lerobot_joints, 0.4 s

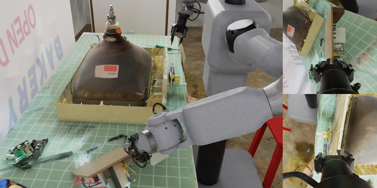R joints -153 42 119 128 -2 15 -74, 186 -479 222, 21 2 -98, 96 18 21, 42. L joints 171 -14 -115 -106 23 -46 17, 350 381 168, 35 -53 -77, -52 58 -63, 15. Camera 254 1072 843, 7 -84 -53, -100 -8 0
{"right_j1.pos": -153.2, "right_j2.pos": 42.5, "right_j3.pos": 119.0, "right_j4.pos": 128.1, "right_j5.pos": -2.4, "right_j6.pos": 15.0, "right_j7.pos": -73.8, "right_grip.pos": 48, "left_j1.pos": 170.7, "left_j2.pos": -13.5, "left_j3.pos": -114.9, "left_j4.pos": -105.6, "left_j5.pos": 23.5, "left_j6.pos": -46.0, "left_j7.pos": 17.3, "left_grip.pos": 17}

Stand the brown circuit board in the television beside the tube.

{"right_j1.pos": -152.9, "right_j2.pos": 40.5, "right_j3.pos": 125.2, "right_j4.pos": 133.7, "right_j5.pos": 0.4, "right_j6.pos": 14.8, "right_j7.pos": -77.1, "right_grip.pos": 41, "left_j1.pos": 160.5, "left_j2.pos": -11.2, "left_j3.pos": -112.6, "left_j4.pos": -108.7, "left_j5.pos": 14.0, "left_j6.pos": -43.0, "left_j7.pos": 35.1, "left_grip.pos": 0}
